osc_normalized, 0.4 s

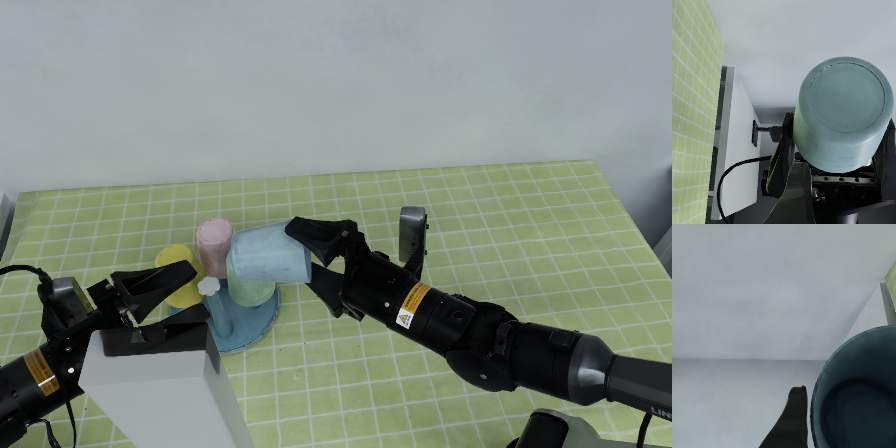R 213 -54 284, 64 76 -8, -1 -9 -100, 75. L 165 72 290, 58 -82 -3, 5 0 100, 69. Camera -130 -55 727, 65 -7 -76, -10 -100 0

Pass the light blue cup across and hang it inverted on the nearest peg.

[-0.054, 0.053, 0.023, 0.078, 0.029, 0.044, -0.23, 0.000, 0.000, 0.000, 0.000, 0.000, 0.000, -0.37]
